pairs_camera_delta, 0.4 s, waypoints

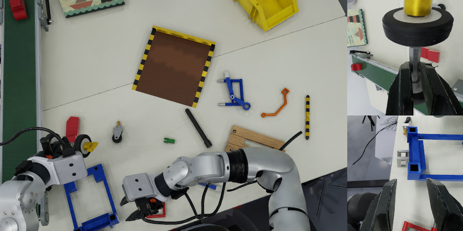R -101 207 837, -75 56 34, -38 -79 48, 32. L -228 63 791, 18 -42 89, 15 90 40, 10. Camera 947, 0 -34 -94

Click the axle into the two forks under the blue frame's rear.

R: position x=+0 y=-5 z=-1 rotation rx=-2.1 ry=+0.5 rz=+0.9 grip=+1 | L: position x=+0 y=+0 z=+0 rotation rx=-0.1 ry=+0.0 rz=+0.0 grip=-10
